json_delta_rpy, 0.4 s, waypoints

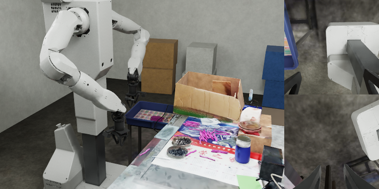R 360 -314 47, -1 0 -100, -90 43 1, 33. L 224 201 72, -2 0 -100, -1 -100 0, 89. Base. Camera 1016 -1671 888, -34 88 -34, 93 36 0

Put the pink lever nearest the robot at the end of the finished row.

{"right": {"rotation": {"roll": -0.1, "pitch": 0.1, "yaw": -0.1}}, "left": {"position": {"x": 0.1, "y": -0.1, "z": -0.2}, "rotation": {"roll": 0.0, "pitch": 0.1, "yaw": 0.0}}, "base": {"forward": 19.8, "left": 0.3, "turn_left": 0.0}}
